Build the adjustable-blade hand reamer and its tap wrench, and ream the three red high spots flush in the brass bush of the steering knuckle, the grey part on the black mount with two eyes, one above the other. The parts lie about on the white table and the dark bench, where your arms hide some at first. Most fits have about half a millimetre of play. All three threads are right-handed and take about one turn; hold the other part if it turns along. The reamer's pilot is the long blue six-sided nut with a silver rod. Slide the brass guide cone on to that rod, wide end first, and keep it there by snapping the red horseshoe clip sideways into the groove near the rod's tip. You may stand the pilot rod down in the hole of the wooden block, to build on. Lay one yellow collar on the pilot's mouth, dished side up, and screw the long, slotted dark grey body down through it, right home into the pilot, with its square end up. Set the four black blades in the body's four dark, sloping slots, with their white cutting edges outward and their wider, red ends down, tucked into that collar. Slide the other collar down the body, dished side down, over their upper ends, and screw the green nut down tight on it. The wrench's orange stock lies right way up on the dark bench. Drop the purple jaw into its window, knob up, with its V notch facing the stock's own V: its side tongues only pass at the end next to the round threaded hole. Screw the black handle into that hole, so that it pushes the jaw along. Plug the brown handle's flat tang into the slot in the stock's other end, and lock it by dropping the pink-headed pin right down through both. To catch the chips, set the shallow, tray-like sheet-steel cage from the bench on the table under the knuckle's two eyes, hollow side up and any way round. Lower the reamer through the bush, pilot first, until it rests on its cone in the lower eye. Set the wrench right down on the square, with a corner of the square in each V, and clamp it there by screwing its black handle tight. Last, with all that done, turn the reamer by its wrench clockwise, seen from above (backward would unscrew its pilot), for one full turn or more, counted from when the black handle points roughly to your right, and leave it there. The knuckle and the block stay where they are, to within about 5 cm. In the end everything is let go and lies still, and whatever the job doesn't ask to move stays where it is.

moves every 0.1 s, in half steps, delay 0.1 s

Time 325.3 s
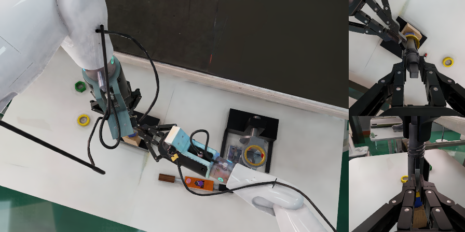C568 R474688315414518548549501587006e579649220 L468676316500600500404500471021e441566276

R504496497
R504496499
hold
hold
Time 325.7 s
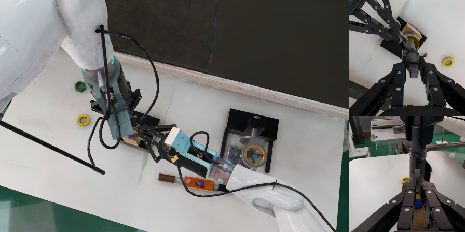C568 R474687314414517548549500587006e579650219 L468676316500600500404500471021e441566276

hold
R504500501
R504502501
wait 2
R502502502500502500495
hold
R500502500
R498502502
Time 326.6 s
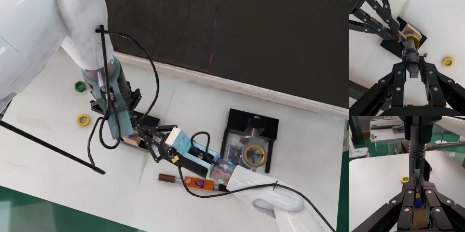C568 R474688314414517549550501587006e579650219 L468676316500600500404500471021e441566276

hold
R496500501
R496498501
R496500503
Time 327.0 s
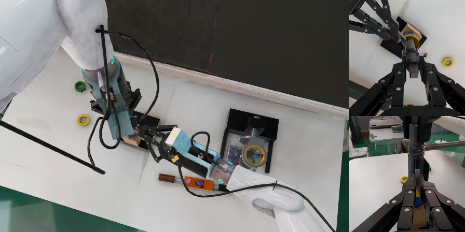C568 R474688314415517549550501587006e579650219 L468676316500600500404500471021e441566276

R496500503
R494498501
R496498499
R496500499
